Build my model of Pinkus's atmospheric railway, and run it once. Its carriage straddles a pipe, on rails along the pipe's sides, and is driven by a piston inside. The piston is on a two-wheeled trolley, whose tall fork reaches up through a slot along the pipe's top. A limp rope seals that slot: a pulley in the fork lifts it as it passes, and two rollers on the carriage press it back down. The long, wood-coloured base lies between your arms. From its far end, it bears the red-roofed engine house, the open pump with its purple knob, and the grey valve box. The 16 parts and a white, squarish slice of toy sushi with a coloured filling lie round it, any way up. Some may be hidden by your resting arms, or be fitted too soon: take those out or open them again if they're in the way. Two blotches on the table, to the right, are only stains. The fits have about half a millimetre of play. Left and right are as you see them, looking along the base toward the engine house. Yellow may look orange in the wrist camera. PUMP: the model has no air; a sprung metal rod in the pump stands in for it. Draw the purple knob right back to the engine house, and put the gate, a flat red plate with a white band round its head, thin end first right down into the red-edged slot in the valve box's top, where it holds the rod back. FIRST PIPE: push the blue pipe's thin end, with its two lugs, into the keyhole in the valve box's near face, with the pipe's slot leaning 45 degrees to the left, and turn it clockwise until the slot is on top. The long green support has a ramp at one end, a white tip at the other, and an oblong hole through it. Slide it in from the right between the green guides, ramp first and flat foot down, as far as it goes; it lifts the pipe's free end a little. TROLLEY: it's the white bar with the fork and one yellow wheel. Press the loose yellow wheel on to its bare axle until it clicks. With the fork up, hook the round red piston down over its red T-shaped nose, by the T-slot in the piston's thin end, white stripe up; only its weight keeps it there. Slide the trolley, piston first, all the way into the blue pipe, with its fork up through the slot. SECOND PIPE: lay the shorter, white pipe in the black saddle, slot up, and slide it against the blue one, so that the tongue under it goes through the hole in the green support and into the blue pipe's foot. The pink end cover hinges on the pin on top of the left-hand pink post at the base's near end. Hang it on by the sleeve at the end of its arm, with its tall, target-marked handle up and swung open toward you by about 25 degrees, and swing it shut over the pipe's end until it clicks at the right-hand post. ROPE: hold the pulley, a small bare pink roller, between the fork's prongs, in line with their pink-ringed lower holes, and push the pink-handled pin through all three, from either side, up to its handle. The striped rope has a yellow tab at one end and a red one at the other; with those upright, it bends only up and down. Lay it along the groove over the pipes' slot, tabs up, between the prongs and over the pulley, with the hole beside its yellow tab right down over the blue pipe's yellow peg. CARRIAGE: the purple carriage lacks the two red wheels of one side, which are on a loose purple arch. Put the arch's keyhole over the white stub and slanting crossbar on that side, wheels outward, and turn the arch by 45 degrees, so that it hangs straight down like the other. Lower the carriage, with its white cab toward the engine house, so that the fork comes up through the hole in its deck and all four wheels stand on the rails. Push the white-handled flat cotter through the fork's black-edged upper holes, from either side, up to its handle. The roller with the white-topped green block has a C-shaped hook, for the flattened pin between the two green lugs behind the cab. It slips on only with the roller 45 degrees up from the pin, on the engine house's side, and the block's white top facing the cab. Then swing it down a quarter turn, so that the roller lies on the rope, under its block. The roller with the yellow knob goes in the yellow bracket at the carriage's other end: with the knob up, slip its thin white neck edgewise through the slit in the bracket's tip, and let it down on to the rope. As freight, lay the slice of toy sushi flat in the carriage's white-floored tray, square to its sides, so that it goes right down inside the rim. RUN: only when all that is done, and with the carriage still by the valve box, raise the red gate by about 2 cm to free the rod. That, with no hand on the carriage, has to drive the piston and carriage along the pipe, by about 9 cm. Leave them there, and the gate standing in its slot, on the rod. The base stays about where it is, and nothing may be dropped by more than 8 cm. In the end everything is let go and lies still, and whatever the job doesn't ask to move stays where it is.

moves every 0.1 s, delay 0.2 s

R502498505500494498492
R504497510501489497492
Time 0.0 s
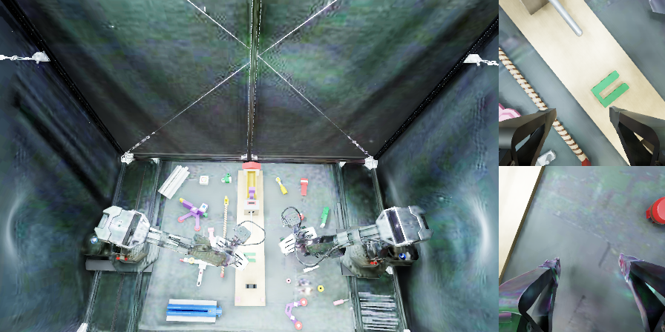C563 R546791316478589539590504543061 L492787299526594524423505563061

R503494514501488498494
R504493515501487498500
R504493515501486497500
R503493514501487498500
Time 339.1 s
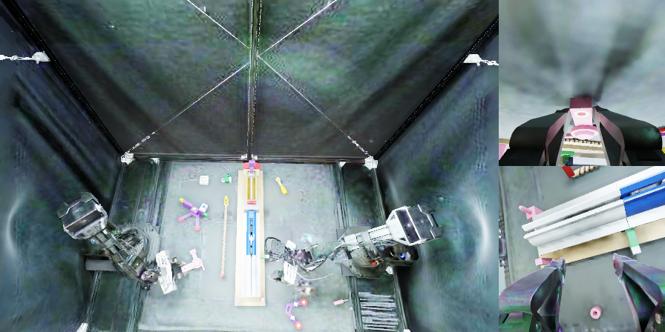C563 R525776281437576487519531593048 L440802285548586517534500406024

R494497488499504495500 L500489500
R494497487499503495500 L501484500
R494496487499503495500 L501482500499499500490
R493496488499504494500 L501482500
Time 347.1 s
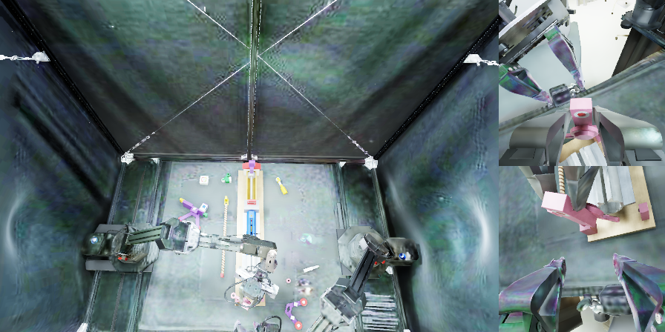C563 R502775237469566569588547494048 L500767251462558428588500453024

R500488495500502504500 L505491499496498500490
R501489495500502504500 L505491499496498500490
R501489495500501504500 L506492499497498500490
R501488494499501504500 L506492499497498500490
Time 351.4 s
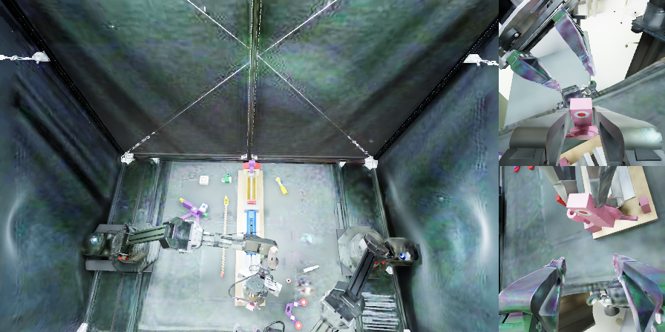C563 R502772235468564570584553490048 L504770249467551421590493458024

L499507500
L499507500
L499506500
L499506500
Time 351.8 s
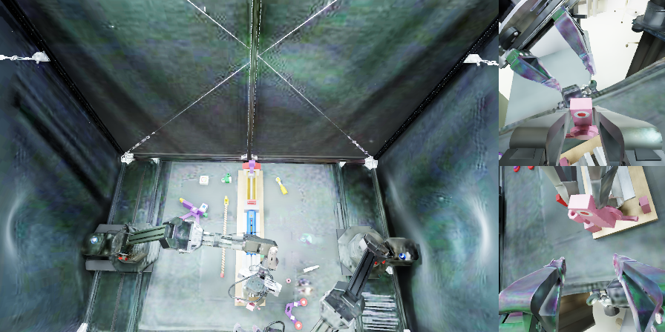C563 R502772235468564570584553490048 L504770249467551421590493458024

L499506500
L500506500
L500505500
L500503500
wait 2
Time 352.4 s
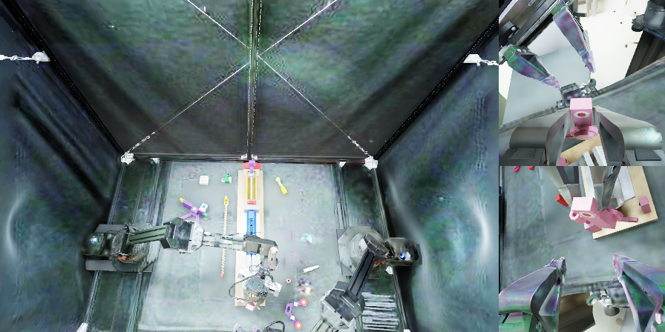C563 R502772235468564570584553490048 L504772250467551421590494458024

hold
L500503500
L500506500
L500508500
L500509500
L500507500
L499507500
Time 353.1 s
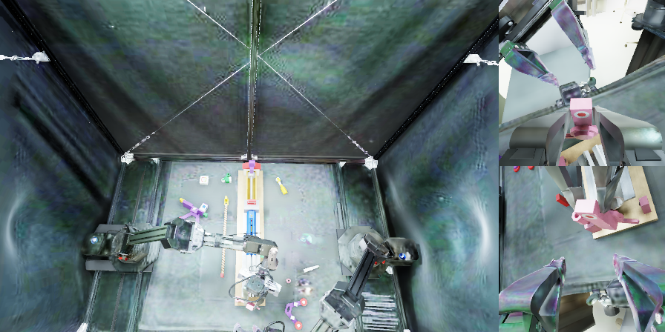C563 R502772235468564570584553490048 L504773250466551421590494458024

L499508500500501500490
L499507500
L499504500
hold
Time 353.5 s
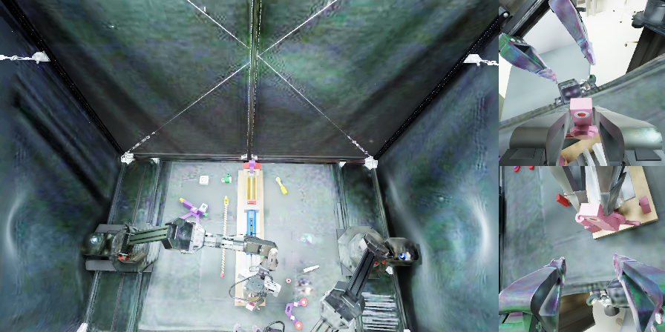C563 R502772235468564570584553490048 L504776250466551421590494457024

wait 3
L501501502500495500490
L502502504501489500490
L503500505501485499490
L502500506501485499490
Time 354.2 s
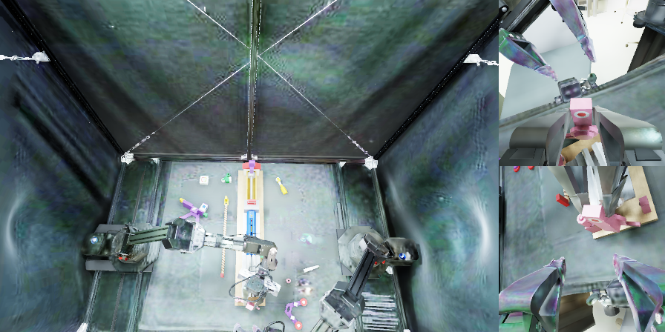C563 R502772235468564570584553490048 L504777250468550420592494460024

L502500506500485499490
L501500506500485499490
L501500506501485499490
L501500506501485500490
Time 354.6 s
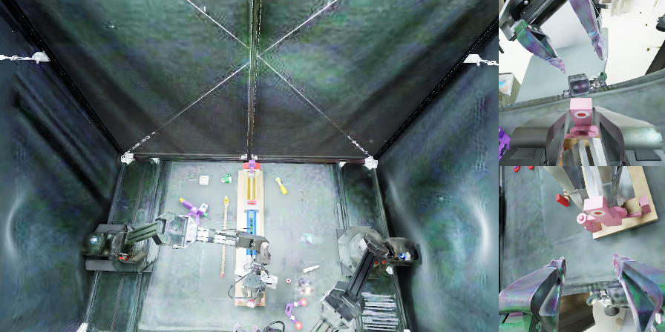C563 R502772235468564570584553490048 L505777252484550415597493478024

L501500506501485500490
L500500506500485500490
L500500507500485499490
L500500506500485499490
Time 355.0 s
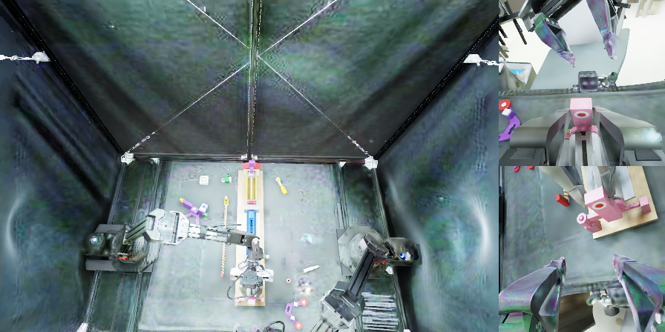C563 R502772235468564570584553490048 L506777254500551414600493496024

L500500504501490500490
L500500504501494501490
L500500505501497502490
L499501504
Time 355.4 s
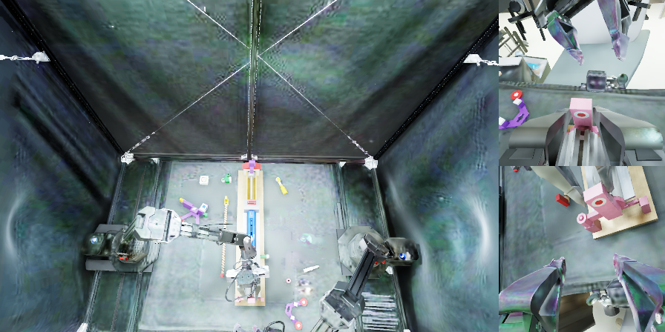C563 R502772235468564570584553490048 L506777254512550414599491509024

L499500504
L499500504
L500500504
L500499504
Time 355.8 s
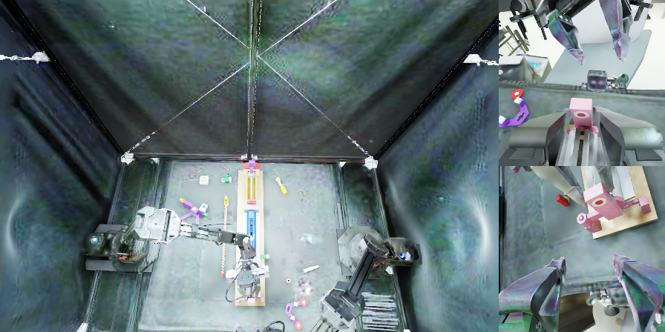C563 R502772235468564570584553490048 L506777254513551415599492510024

L500500504
L501500503
L501500503
L501500503
L500500503
L500499502
L501500503
L500500502500499500520
L500500500500499500520
L500500500499500499517
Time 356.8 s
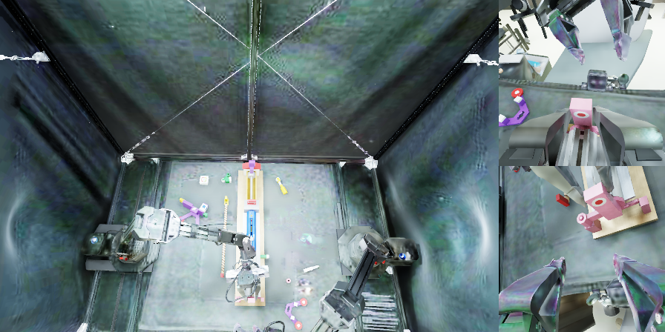C563 R502772235468564570584553490048 L506777255513551415599492511025

L500498495
L499494498
L498491504
L499491502
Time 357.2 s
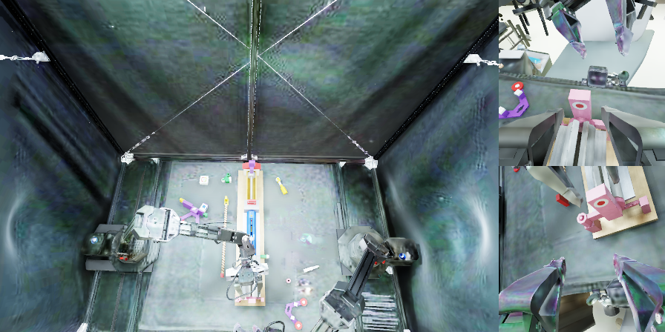C563 R502772235468564570584553490048 L506778257514552415599495513043

L499490503500502497500
L498490502500502498500
L498490502500502498500
L498490502
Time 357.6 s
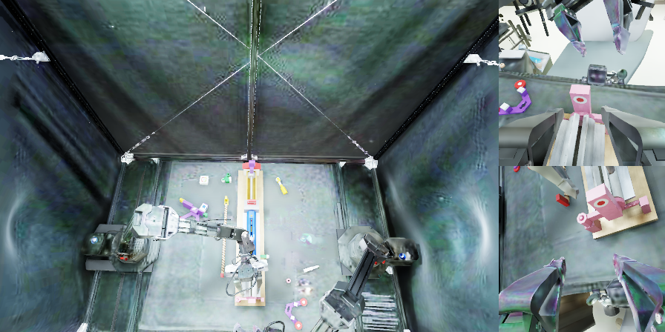C563 R502772235468564570584553490048 L505776260514552416599494513043

L499491501499502498500
L499491501499502498500
L499491501499502497500
L499492499500502497500
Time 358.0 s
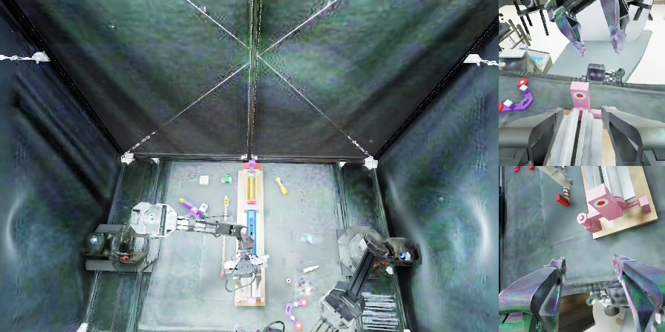C563 R502772235468564570584553490048 L505774263514552416599495513043

L500494497500502497500
L500496495500502498500
L500496493499502498500
L500495493499502497500
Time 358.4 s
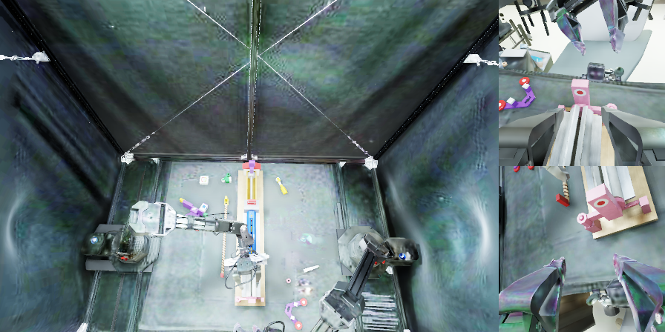C563 R502772235468564570584553490048 L504773264514552416599495513043

L500495493499502497500
L500497494
L500497495
L500498496
L500499497
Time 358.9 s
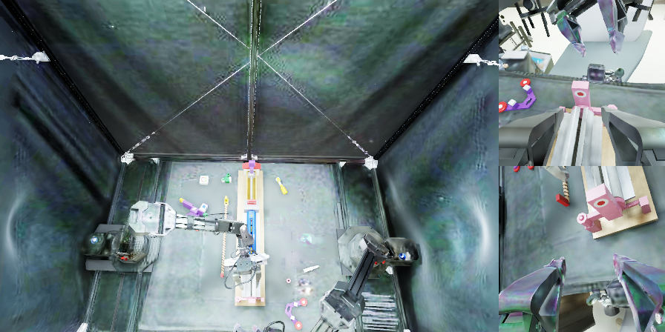C563 R502772235468564570584553490048 L505773264515551415599493513043

L500499497
hold
hold
hold
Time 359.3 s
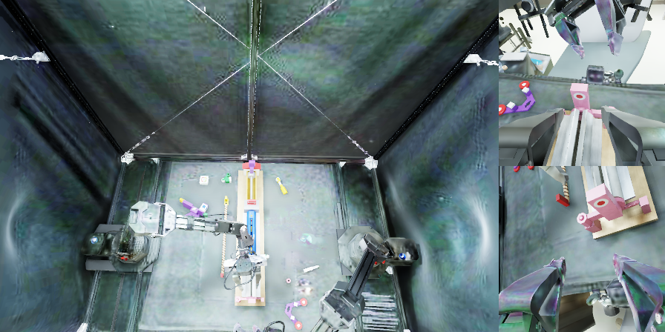C563 R502772235468564570584553490048 L504773263514551415599493512043

hold
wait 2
R500495500500498499485 L503501501501498501495
R500489500500496498485 L505502502501496501495
R500484500499495498491 L506502502501495502500
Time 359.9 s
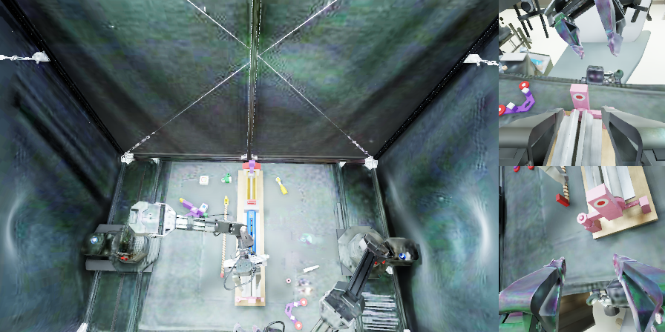C563 R502772235468564570584553490045 L504773263514551415599493512043

R500481500499494497500 L506503502501494502500
R500482500499494497500 L506504502502494503500
R501483500500494497500 L505504501502494503500
R501484500500494497500 L505505501501494503500
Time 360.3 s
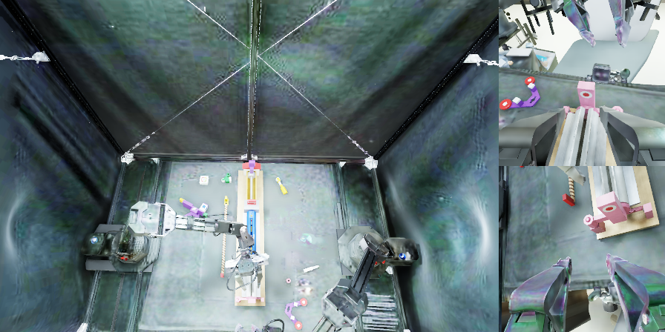C563 R502767235466565568586550495034 L507773264519552417598494518039

R500488500500496498500 L503505501501495502500
R500487499499496498500 L503505502501495503500
R501486499499495497500 L503506501501495504500
R500482499499495497500 L503506501501494503500
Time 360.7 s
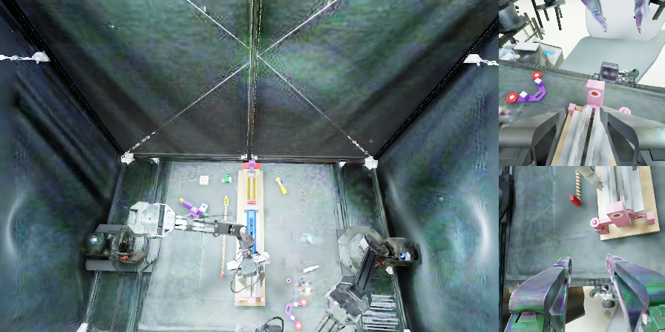C563 R502762235464566566588547500034 L509774264523554419597495524039

R500482499499494497500 L504507502502494503500
R500481499499494498500 L504507502502494504500
R500480499499495498500 L504506502501494504500
R501481499499495497500 L504506502501494503500
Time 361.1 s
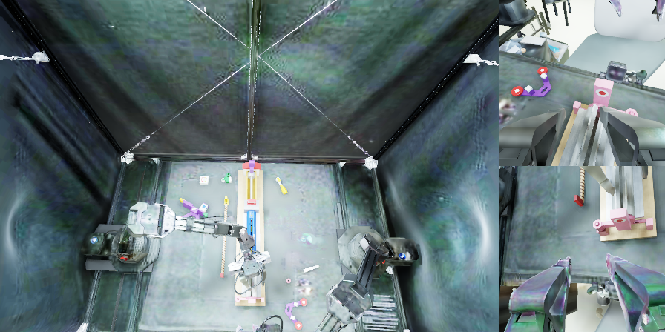C563 R502757235463568563590543506034 L511775265527556422595497531039

R500487498499496499500 L502505501501496502500
R502486499498496499500 L503506502501495503500
R504485500498494498500 L504507502502493504500
R507484500499493496500 L505508502502492504500
